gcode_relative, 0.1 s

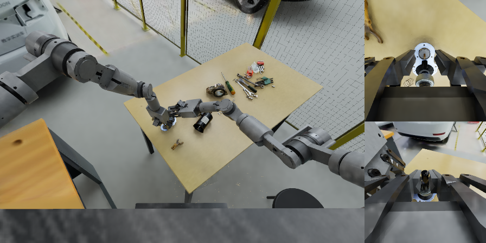R 703 64 115, 39 72 -58, 88 -47 0, 15. L 649 98 44, 17 -9 -98, 49 87 1, 41. Base. Camera 108 -1 869, 57 0 -82, 0 -100 0

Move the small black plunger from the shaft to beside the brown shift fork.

T1 G91 G1 X0.0 Y0.0 Z0.0 A0.0 B0.0 C0.0 S0.0
T2 G91 G1 X1.5 Y0.1 Z-2.5 A0.0 B0.0 C-0.1 S39.2
